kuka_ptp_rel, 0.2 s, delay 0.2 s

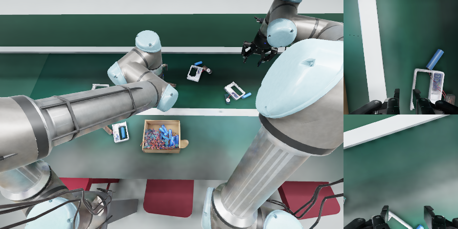R joints 74 -63 88 -116 -90 -179, 663 -355 117, 0 0 -100, -29 -96 0, 60. L joints 52 -71 111 -130 -90 57, 509 79 64, 1 0 -100, 100 -8 1, 24. Camera 79 -25 766, 42 4 -91, 5 -100 -2

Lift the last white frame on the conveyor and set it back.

R: GRIP(59.9)
L: PTP_REL {A1 0.05, A2 -0.11, A3 0.21, A4 -0.43, A5 -0.04, A6 0.09}
L: GRIP(24.3)
